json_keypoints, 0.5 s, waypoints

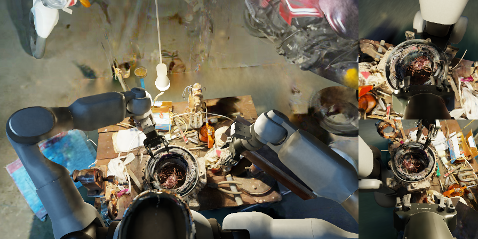R 293 -218 324, 3 35 -94, 98 -18 -3, 65. L 329 23 225, -43 -28 -86, -39 92 -10, 59. Camera -2 -31 1217, 46 -2 -89, -2 -100 2
{"right": {"points": [289.7, -259.8, 437.0, 251.7, -210.7, 325.8, 335.3, -226.0, 323.0]}, "left": {"points": [380.1, 56.7, 328.4, 313.4, 59.6, 221.2, 344.1, -12.7, 229.2]}}

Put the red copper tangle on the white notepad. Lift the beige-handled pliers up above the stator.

{"right": {"points": [217.9, -305.4, 282.0, 192.5, -264.8, 164.3, 275.2, -275.6, 172.6]}, "left": {"points": [330.2, -29.4, 314.1, 288.2, 6.2, 200.5, 272.5, -70.0, 209.4]}}
